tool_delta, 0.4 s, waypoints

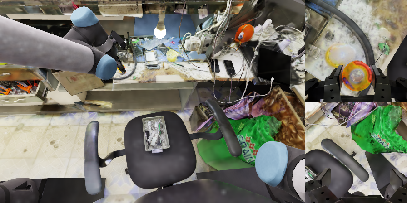R 498 246 297, 1 100 -3, 80 -2 -61, 85. L -154 504 512, 25 95 17, 58 -1 -82, 39. Camera 561, 3 86 51, 100 -3 0

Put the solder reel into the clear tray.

R500500500 L479545474500501500461
